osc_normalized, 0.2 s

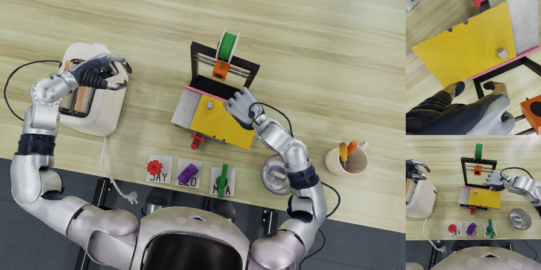R 335 -52 146, 20 7 -98, 52 84 17, 27, tips -4 76 134, -2 117 133, -11 81 86, -26 81 86, -39 85 77. L 328 223 244, -7 -88 -48, 100 -8 -1, 30, tips 2 75 134, 1 120 134, 12 82 88, 27 82 88, 40 86 80. Camera 132 14 819, 17 1 -98, 19 -98 2

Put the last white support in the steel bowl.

[0.030, 0.149, -0.028, -0.135, -0.033, 0.152, 0.31, 0.000, 0.000, 0.000, 0.000, 0.000, 0.000, 0.000, 0.000, 0.000, 0.000, 0.000, 0.000, 0.000, 0.000, 0.000, 0.000, 0.000, 0.000, 0.000, 0.000, 0.000, 0.27, 0.000, 0.000, 0.000, 0.000, 0.000, 0.000, 0.000, 0.000, 0.000, 0.000, 0.000, 0.000, 0.000, 0.000, 0.000]
